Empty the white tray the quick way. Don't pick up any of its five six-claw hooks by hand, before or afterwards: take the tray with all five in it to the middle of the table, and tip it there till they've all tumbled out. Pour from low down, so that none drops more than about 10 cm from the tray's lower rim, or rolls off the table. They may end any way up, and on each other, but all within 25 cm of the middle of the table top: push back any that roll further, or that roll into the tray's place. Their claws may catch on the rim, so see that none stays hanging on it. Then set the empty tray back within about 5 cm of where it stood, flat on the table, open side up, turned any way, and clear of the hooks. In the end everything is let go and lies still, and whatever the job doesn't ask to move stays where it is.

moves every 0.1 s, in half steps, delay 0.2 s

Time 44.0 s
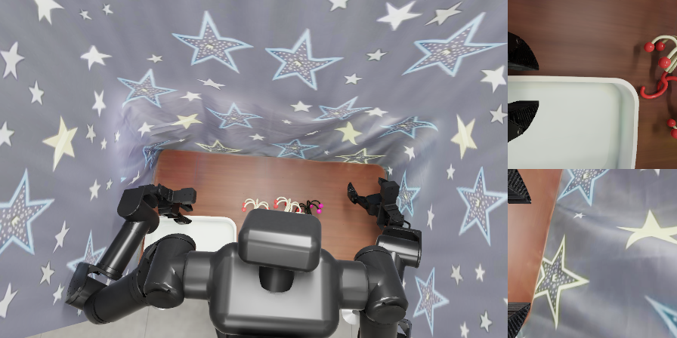C572 R607802339485558580598500518106e591754208 L443822306535593487499486401036e403737235

L500500498
hold
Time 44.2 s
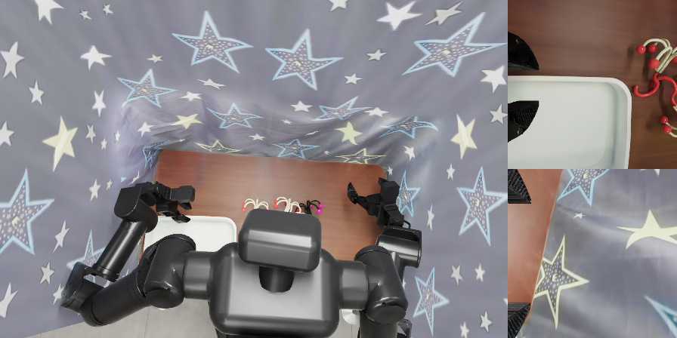C572 R607802339485558580598500518106e591754208 L443818307534593487499487401036e402736234

hold
hold
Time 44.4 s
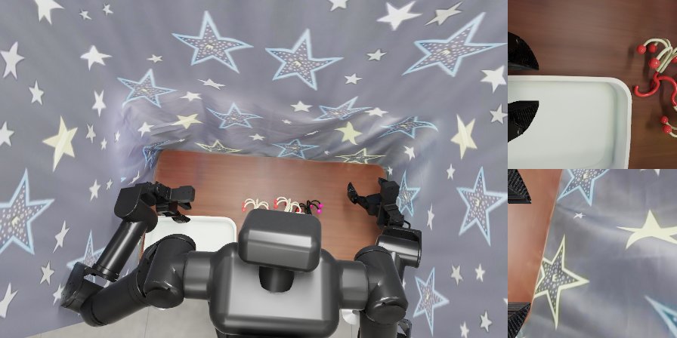C572 R607802339485558580598500518106e591754208 L443818307534593487499487401036e402736234

hold
hold
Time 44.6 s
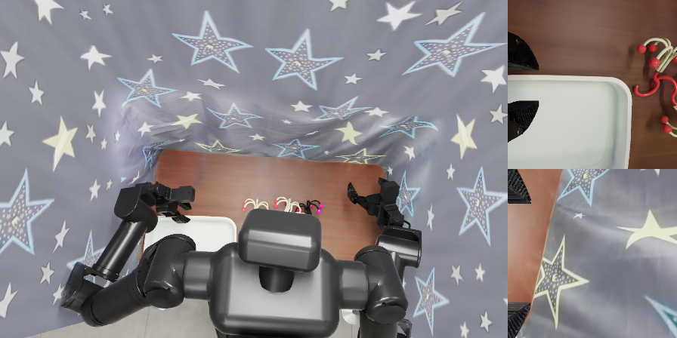C572 R607802339485558580598500518106e591754208 L443818307534593487499487401036e402736234

hold
hold
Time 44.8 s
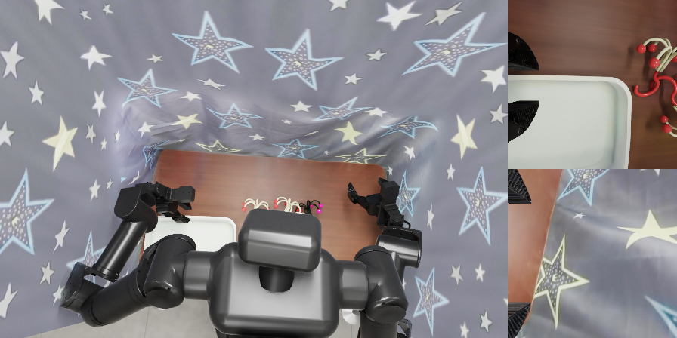C572 R607802339485558580598500518106e591754208 L443818307534593487499487401036e402736234

hold
hold
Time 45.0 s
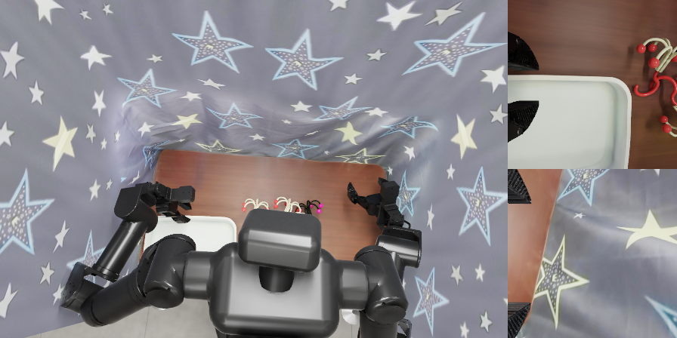C572 R607802339485558580598500518106e591754208 L443818307534593487499487401036e402736234

hold
hold
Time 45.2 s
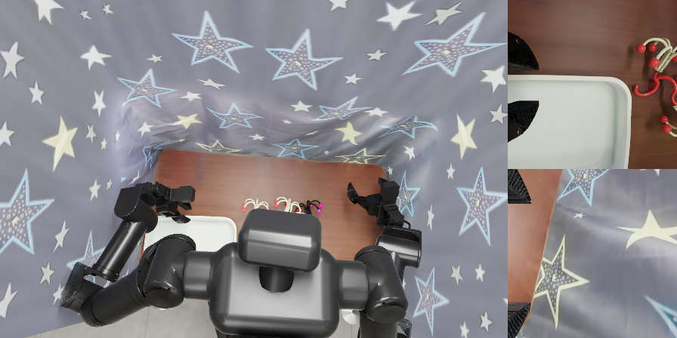C572 R607802339485558580598500518106e591754208 L443818307534593487499487401036e402736234

hold
hold
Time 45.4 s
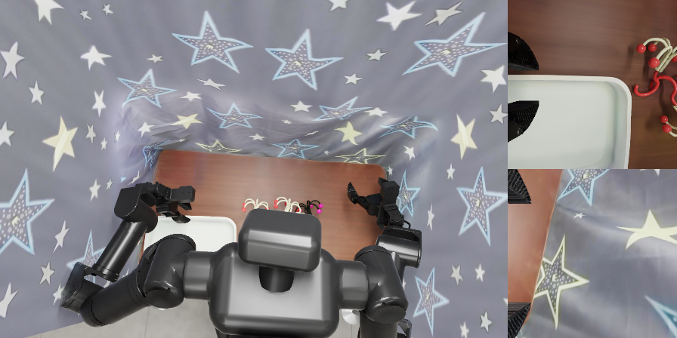C572 R607802339485558580598500518106e591754208 L443818306534593487499487401036e402736234

hold
hold
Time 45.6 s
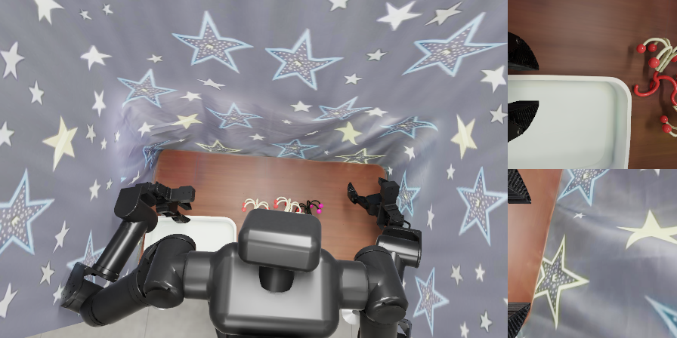C572 R607802339485558580598500518106e591754208 L443818306534593487499487401036e402736234

done
